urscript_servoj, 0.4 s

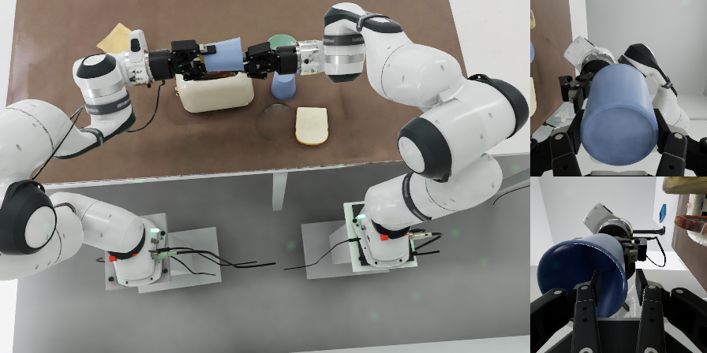R joints 4 -4 18 -141 109 97 -49, 384 25 269, -7 99 10, -2 10 -99, 40. L joints -26 -24 7 -151 -100 107 40, 385 71 300, 7 -100 0, 0 0 100, 68. Camera -178 -26 1145, 27 -1 -96, -7 -100 -1
servoj([0.0771, -0.0758, 0.3101, -2.4654, 1.8967, 1.7005, -0.8577]) # right
rq_move(138) # right
servoj([-0.4525, -0.4113, 0.1264, -2.6337, -1.7376, 1.8735, 0.6962]) # left
rq_move(56) # left

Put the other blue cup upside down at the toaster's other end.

servoj([0.0711, -0.0743, 0.3039, -2.4715, 1.8890, 1.6897, -0.8660]) # right
servoj([-0.4404, -0.4331, 0.1359, -2.6477, -1.7189, 1.8630, 0.6836]) # left
rq_move(174) # left
